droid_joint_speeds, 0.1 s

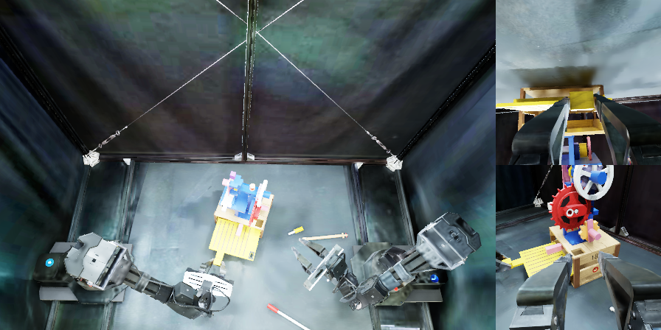R joints 34 -9 64 82 -83 -35, 48 -162 196, 69 72 -4, 73 -69 2, 27. L joints -21 19 25 51 64 52, 22 85 56, 68 -17 -71, 25 97 0, 24. Camera -214 21 1231, 45 -3 -89, 0 -100 3

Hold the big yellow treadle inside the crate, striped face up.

[0.00, 0.00, 0.00, 0.00, 0.00, 0.00, 0.53, 0.04, -0.03, 0.09, 0.11, -0.06, 0.00, 0.79]
